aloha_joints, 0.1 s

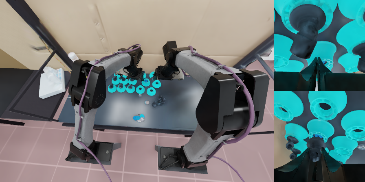R joints 11 115 89 -50 -4 100, 428 -100 88, 24 11 -96, -97 -1 -24, 16. L joints -23 133 108 -54 6 -103, 439 -12 37, 12 -17 -98, 97 -17 15, 0. Camera 66 -19 587, 46 6 -89, 7 -100 -3
[-0.398, 2.321, 1.880, -0.949, 0.106, -1.799, 0.00, 0.190, 1.999, 1.558, -0.870, -0.065, 1.749, 0.18]

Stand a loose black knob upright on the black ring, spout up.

[-0.399, 2.334, 1.899, -0.968, 0.098, -1.796, 0.00, 0.232, 2.072, 1.579, -0.823, -0.061, 1.806, 0.00]
